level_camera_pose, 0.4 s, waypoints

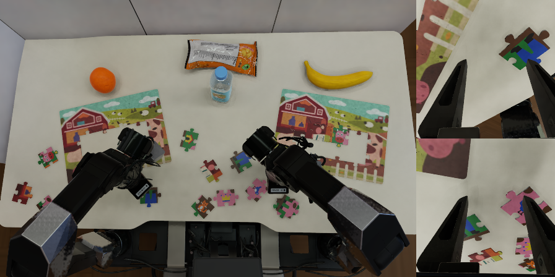R 130 804 57, 0 100 0, 0 0 -100, 54. L -228 785 42, -1 100 -1, 71 -1 -71, 59. Camera 849, -5 98 19, 100 5 0
R532701264500600500500500400054 L443696260499600499571499429059

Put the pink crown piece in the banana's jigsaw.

R508702250500600501507501400053 L422696268500600500572500430059
